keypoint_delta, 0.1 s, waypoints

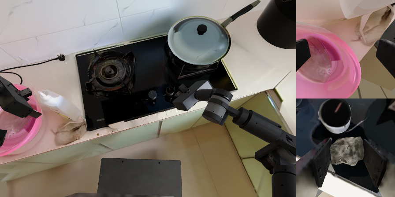R 138 786 333, -32 87 37, 76 0 65, 37. L -482 647 226, 1 100 -3, 72 -3 -69, 86. Camera 832, -2 93 37, 100 2 0

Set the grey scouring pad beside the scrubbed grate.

R503485495526498526470498478 L500500500
